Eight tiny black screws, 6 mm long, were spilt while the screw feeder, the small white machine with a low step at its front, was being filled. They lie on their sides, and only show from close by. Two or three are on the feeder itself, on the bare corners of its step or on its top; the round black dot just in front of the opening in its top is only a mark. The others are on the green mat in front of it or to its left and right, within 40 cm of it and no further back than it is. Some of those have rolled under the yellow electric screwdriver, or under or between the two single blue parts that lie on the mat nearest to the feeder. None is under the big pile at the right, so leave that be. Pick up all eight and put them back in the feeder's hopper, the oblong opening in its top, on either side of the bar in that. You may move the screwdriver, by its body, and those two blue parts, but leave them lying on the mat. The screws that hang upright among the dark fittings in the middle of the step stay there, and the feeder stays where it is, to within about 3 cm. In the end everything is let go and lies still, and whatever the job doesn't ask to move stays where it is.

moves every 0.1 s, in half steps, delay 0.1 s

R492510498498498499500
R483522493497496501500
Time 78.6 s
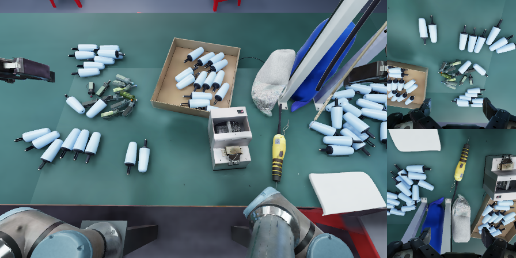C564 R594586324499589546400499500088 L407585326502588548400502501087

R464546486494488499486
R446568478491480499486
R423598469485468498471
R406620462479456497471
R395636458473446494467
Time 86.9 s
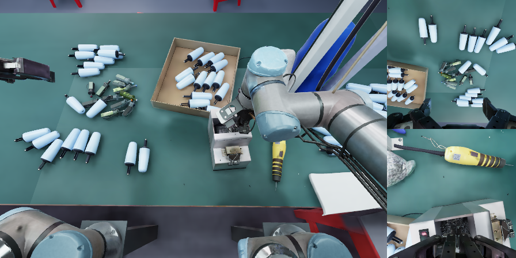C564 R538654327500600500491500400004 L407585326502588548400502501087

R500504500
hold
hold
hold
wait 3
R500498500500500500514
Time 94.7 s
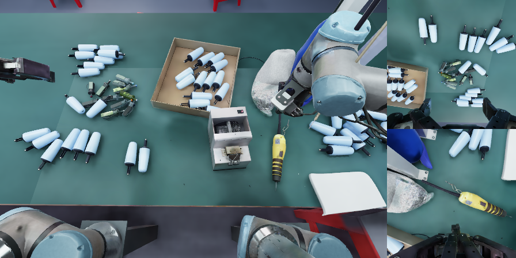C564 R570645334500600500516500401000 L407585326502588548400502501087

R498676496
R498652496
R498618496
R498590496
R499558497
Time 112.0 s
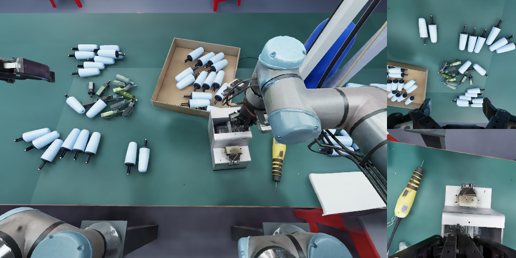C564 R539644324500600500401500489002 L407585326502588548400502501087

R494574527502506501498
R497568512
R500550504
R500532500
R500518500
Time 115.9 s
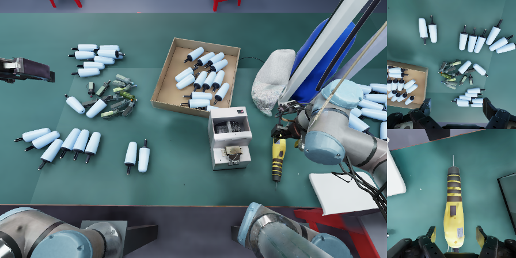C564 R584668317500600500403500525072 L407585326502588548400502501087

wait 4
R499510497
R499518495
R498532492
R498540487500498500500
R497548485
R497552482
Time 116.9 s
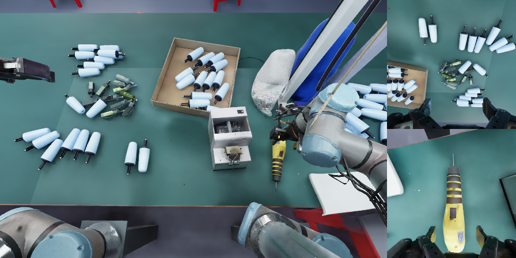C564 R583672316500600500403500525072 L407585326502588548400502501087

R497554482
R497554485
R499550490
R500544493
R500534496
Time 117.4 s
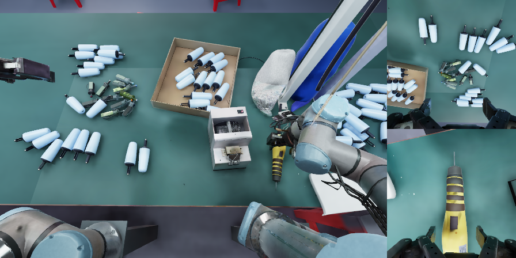C564 R583679314500600500403499524072 L407585326502588548400502501087

R501526498
R501516498500498500475
R501508498500498500475
R500500500500498500460
R500496500500500500460
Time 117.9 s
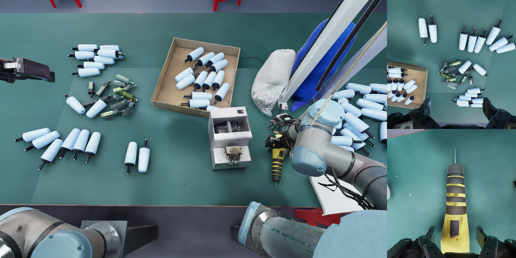C564 R583683314500600500403499524060 L407585326502588548400502501087

R500496500500500500460
R500496500500500500460
R502496501500500500460
R502496501500500500460
R501496503
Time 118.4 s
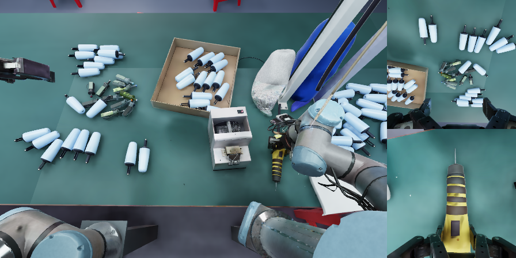C564 R583683314499600500403499524047 L407585326502588548400502501087

R501496503
hold
hold
hold
hold
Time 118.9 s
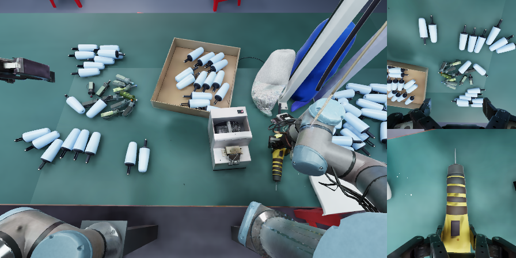C564 R583682314499600500403499524047 L407585326502588548400502501087

hold
R501492498
R504482498
R524474491500504500490
R545470482500508500490
R572476472500514500490
R592484465500520500490
R590502464500518500490
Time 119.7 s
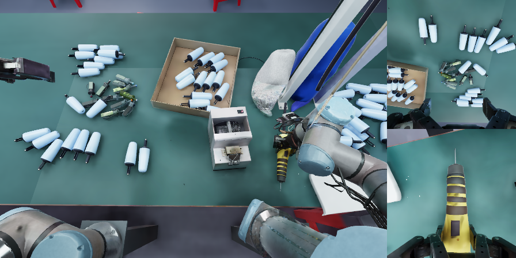C564 R587679312499600500404499527047 L407585326502588548400502501087

R582516467500516500490
R559526474500510500490
R540530484500506500490
R522526490
R510518494
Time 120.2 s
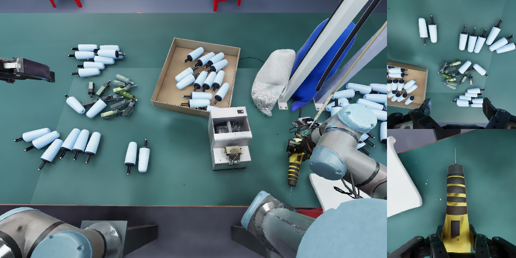C564 R599681308499600500406499534047 L407585326502588548400502501087

R505512496
R501506498
R501504498
hold
hold
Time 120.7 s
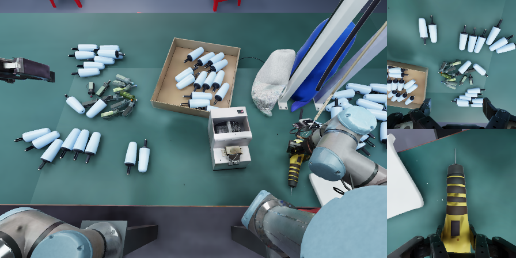C564 R599682308499600500406499534047 L407585326502588548400502501087

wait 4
R500500500500502500514
R500500500500504500507
R500498500500502500514
R500498500500500500514
R500486500500498500513
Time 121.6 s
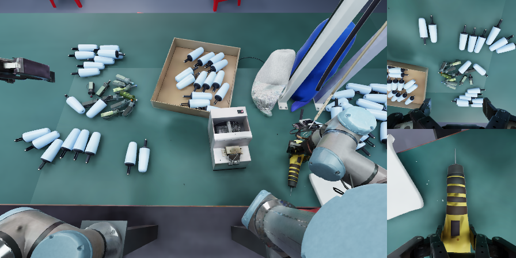C564 R599683308499600500406499535056 L407585326502588548400502501087

R500474500500498500505
R500448500
R500428500
R495422513501498498490
R490424524501496498490
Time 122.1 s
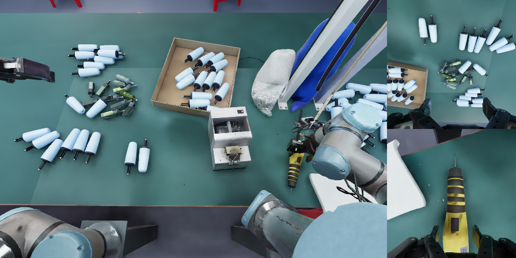C564 R599676308499600500406499534061 L407585326502588548400502501087

R475438559500494500469
R461454591500490500469
R452472615500488500460
R444488632500488500462
R446500626500488500474
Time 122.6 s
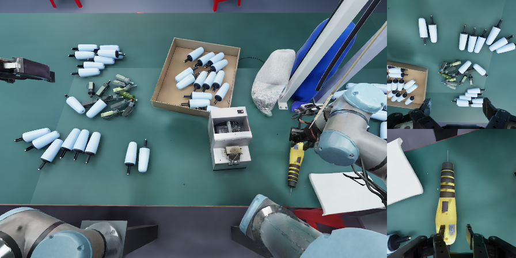C564 R596669317500600500405500531035 L407585326502588548400502501087

R451506617500490500483
R460508593500492500494
R468508571
R479506548
R486504529
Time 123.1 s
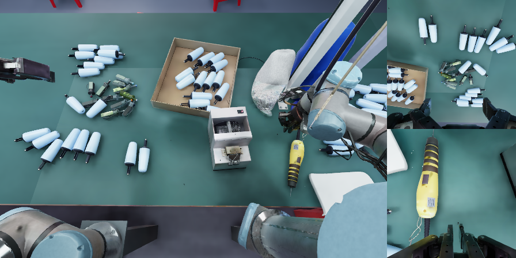C564 R589669334500600500404500527013 L407585326502588548400502501087

R493502517
R495500509
R497500505
hold
hold
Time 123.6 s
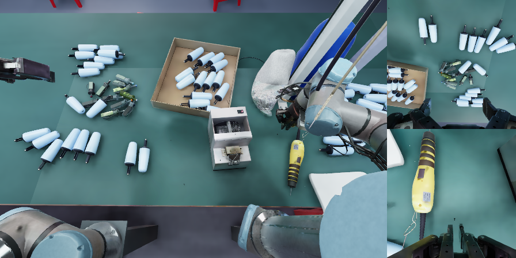C564 R588670336500600500404500526013 L407585326502588548400502501087

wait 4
R501508498
R501516498500502500500
R500528496
R499538495
R500546493500504500500
R500550493
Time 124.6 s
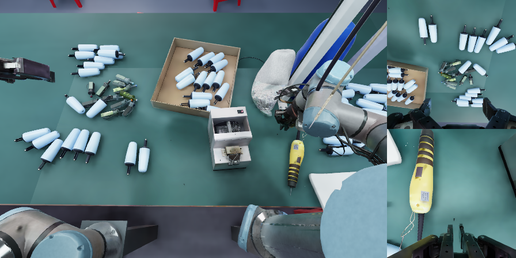C564 R588673336500600500404500527013 L407585326502588548400502501087

R500554493500506500500
R500554493
R501552494
R500550496
R500544496500504500500
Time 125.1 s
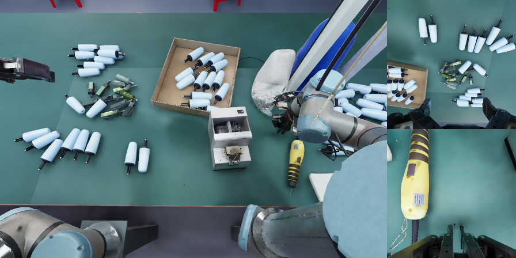C564 R587681335500600501404500529013 L407585326502588548400502501087

R500538496
R500530496500506500500
R502522497
R501516498
R501510498497500501500
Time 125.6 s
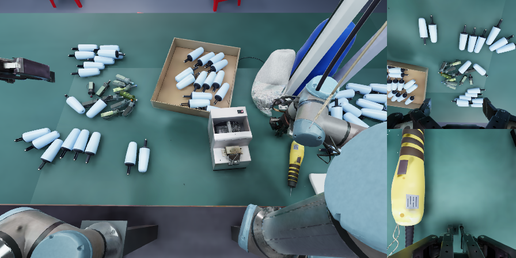C564 R587685335500600501405500531013 L407585326502588548400502501087

R501506498
R501504498498496499500
hold
R501500498500496500500
R499500497500494500487
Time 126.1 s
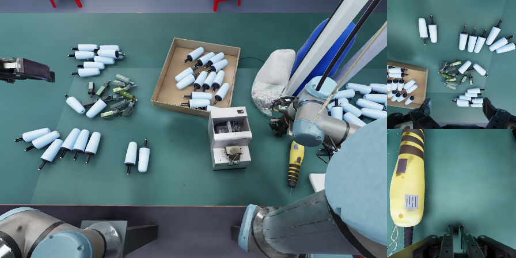C564 R588686335500600500404500530013 L407585326502588548400502501087

R498500499500494500487
R498500499500494500487
hold
R500490500
R500480500
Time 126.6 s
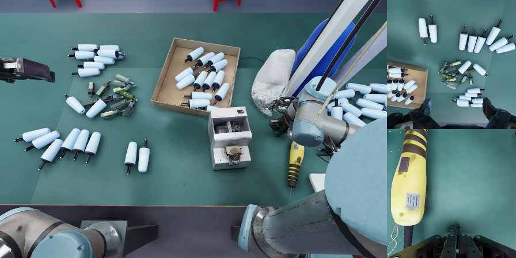C564 R588686335500600500404500526002 L407585326502588548400502501087

R489462498500496500500
R480446498
R470436496500494500498
R463432497500492500498
R465442496500494500498
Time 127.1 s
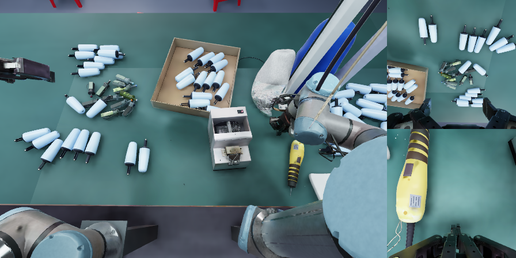C564 R585679334500600500403500524002 L407585326502588548400502501087

R471452497
R480468498
R488480500
R495488501
R497492501
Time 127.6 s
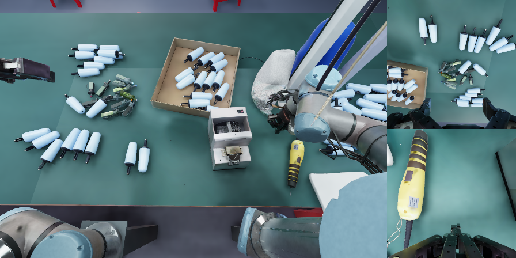C564 R581674333500600500402500522002 L407585326502588548400502501087

R499496502
hold
hold
hold
hold
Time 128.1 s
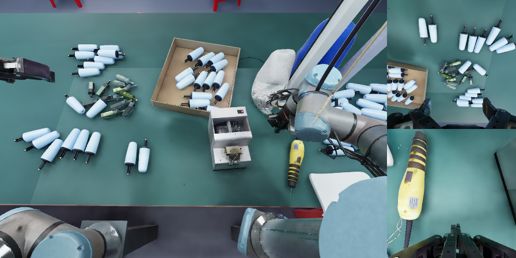C564 R581674334500600500402500522002 L407585326502588548400502501087

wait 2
R498488499500498500498
R498476499
R488446497500492500498
R477420496500490500498
R447392492500482500498
R417374487500476500498
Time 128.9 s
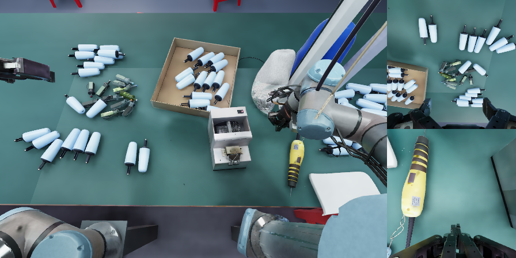C564 R579666334500600500402500519002 L407585326502588548400502501087

R383372483500470500498
R355376478500466500498
R339396474500466500498
R330414473500466500498
R339440474500472500498
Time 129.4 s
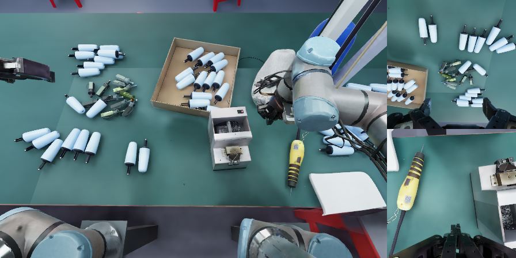C564 R560649331500600500400500503002 L407585326502588548400502501087

R350460475500476500498
R378490480500482500498
R403514483500486500498
R437542489500492500498
R462562494
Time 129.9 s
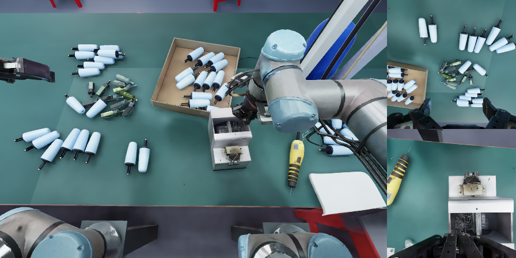C564 R541645328500600500400500493002 L407585326502588548400502501087

R480566495
R490562497
R497544498
R498530499
R498518499
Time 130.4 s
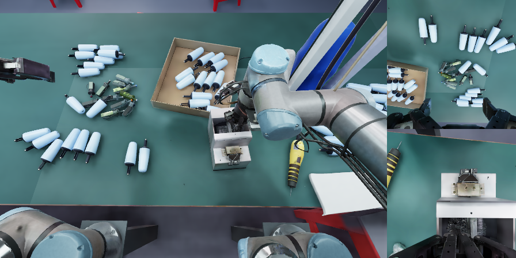C564 R538653328500600500400500492002 L407585326502588548400502501087

R498510499
R498506499
R501504498
R501504498
hold
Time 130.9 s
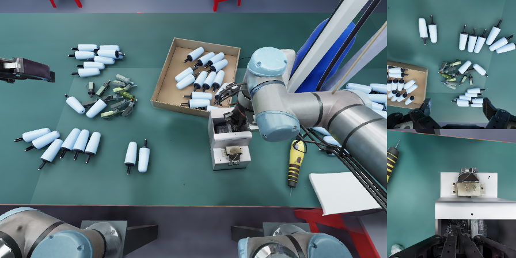C564 R538655328500600500400500492002 L407585326502588548400502501087

hold
hold
hold
hold
R500498500500500500514 L513508498
R500496500500500500505 L524514495498502499500
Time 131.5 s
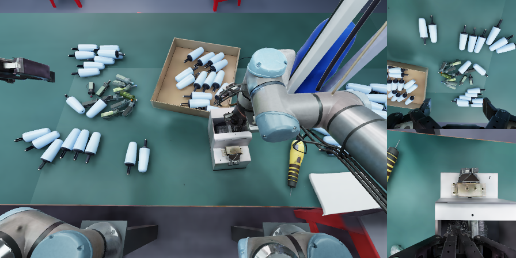C564 R538655327500600500400500492002 L407585326502588548400502501087

R500482500500500500505 L553532489496504500491
R500466500500500500505 L577546482493506500491
R504432500500500500504 L612568475490508501481
R507402500502502501505 L640584470487512502481
R544384491502502501529 L661598466483514502474
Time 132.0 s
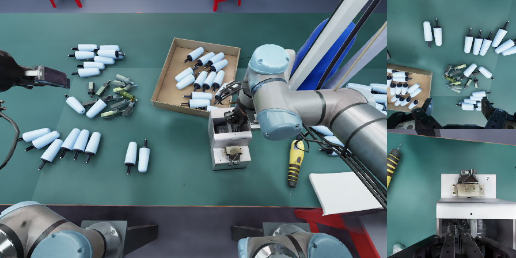C564 R538650327500600500400500492007 L418592324503589545400502504078

R577372482502504501529 L673604461480518502479
R627380472500506500540 L679608458477520503473
R665390462500508500540 L682610458476522505479
R695410456500510500540 L683612456475522507474
R712426450500510500540 L685612457474522506480
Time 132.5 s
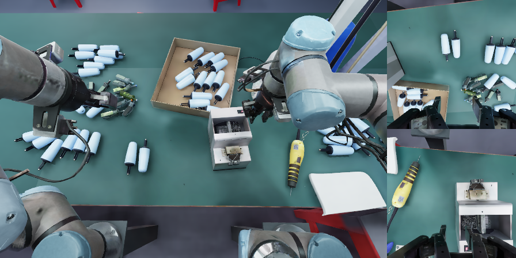C564 R555633324500600500400500495047 L445607318506594534401501513053

R710442449500510500540 L685612457473524507474
R705456450500508500534 L685612457473524507480
R678468456500506500525 L685612457473524507471
R655478460500506500515 L685612457474524508476
R619484470 L685614457474524508481
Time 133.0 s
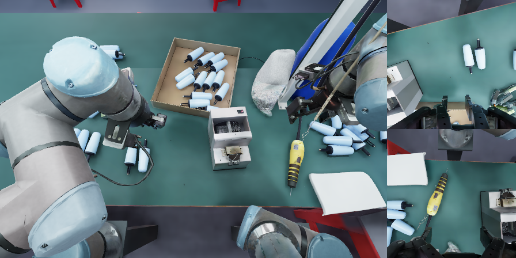C564 R585625318499600500400499499087 L472624312506598520403500525027

R590490476 L685612457474524508486
R560492484 L685610457476522509493
R536496491 L685610457478520510500
R519496495 L674604460481518510500
R508498498 L663598463483516509500
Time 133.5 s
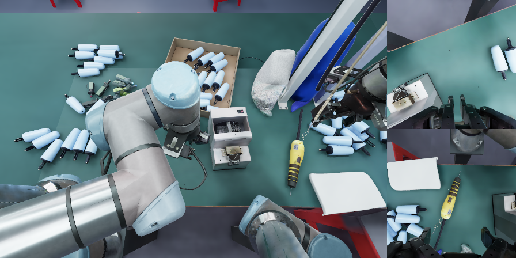C564 R596624315499600500400499500087 L500641306502600507407500537013

R505498499 L641584468487512506500
L622574474489510503500
L594556478492506502500
L575544483495506501500
L548528489
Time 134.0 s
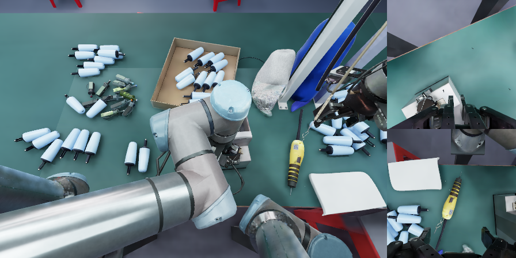C564 R597624315499600500400499500087 L519652302500600501409500542013

L530518492
L516510496
L508504498
L505502499
hold
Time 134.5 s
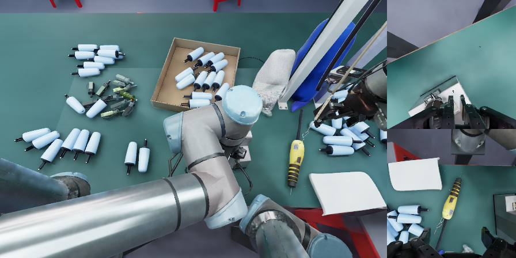C564 R597624315500600500400500500087 L522654301500600500410500543013

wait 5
L498500496
L494502490
L491510483500502500500
L488520477
L490528481500504500500
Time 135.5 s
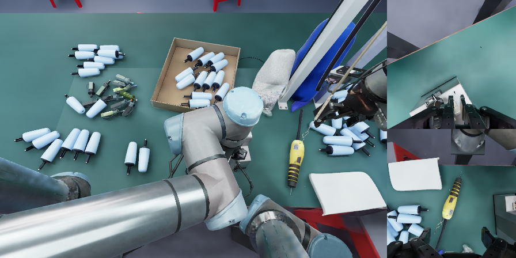C564 R597624315500600500400500500087 L522655300500600500410500543013

L492534486500506500500
L494536490500506500500
L496538495500506500500
L498532496500506500500
L497526498
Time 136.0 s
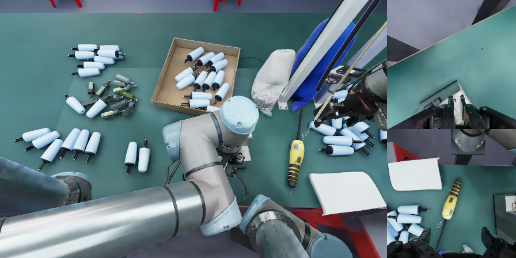C564 R597624315500600500400500500087 L521660298500600500411500546013

L497518498
L497512498
L498508499499498502500
L498504499
hold
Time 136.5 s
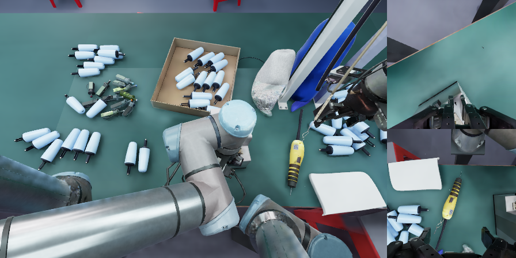C564 R597624315500600500400500500087 L521662298500600500411500546013

L497500501500496500500
L499500502500494500487
L499498502500494500487
L501498503500494500487
hold
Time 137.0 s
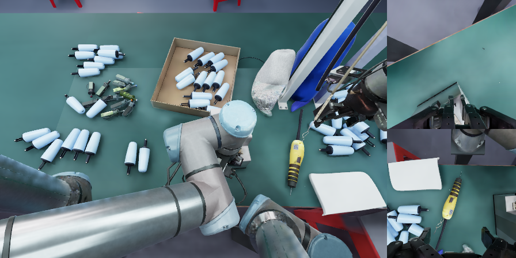C564 R597624315500600500400500500087 L521662298499600500410500544007

L502490501500496500493
L500482500
L502464501500494500500
L502444504501490498500
L502436504501486498498
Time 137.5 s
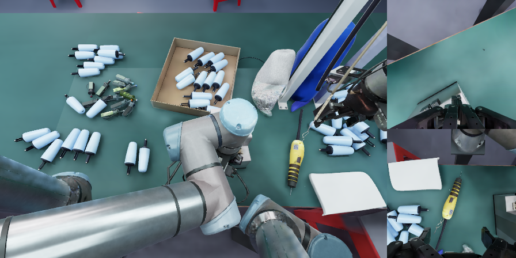C564 R597624315500600500400500500087 L521659298499600500409499541002

L502432504500484500498
L502442504500488500498
L502452504500490500498
L501468503
L502480501
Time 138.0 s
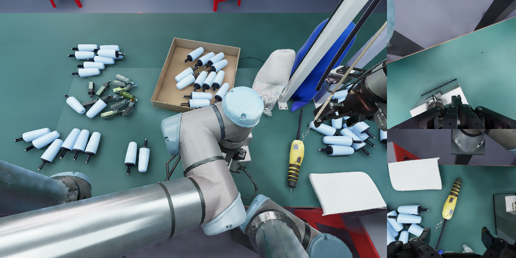C564 R597624315500600500400500500087 L521651299499600500406500535002

L500488500
L500494500
hold
hold
hold
